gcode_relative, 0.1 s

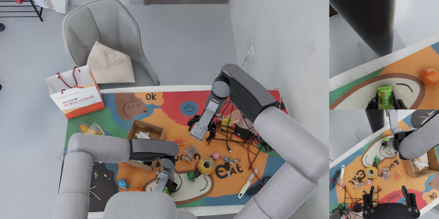R 372 -184 303, -28 20 -94, 56 83 0, 70. L 203 -56 21, -36 3 -93, 38 92 -12, 30. Camera 47 -30 1237, 42 -2 -91, -4 -100 1

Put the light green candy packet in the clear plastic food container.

T1 G91 G1 X0.0 Y0.0 Z0.0 A0.0 B0.0 C0.0 S70.4
T2 G91 G1 X0.1 Y2.8 Z17.5 A0.0 B0.1 C0.3 S28.0
